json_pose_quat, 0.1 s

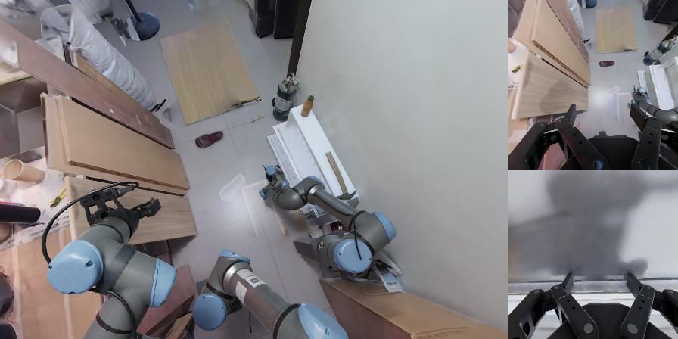R 568 -340 6, 0 -40 -92, 100 1 0, 87. L 376 335 1185, 48 2 -88, 0 -100 -2, 87. Camera 188 39 1847, 26 -9 -96, -33 -94 0
{"right": {"position": [0.568, -0.340, 0.006], "rotation": [0.144, 0.688, 0.696, -0.145], "gripper": 0.087}, "left": {"position": [0.376, 0.335, 1.185], "rotation": [0.011, -0.969, 0.004, -0.246], "gripper": 0.087}}

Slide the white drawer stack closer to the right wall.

{"right": {"position": [0.566, -0.347, 0.006], "rotation": [0.145, 0.689, 0.695, -0.148]}}
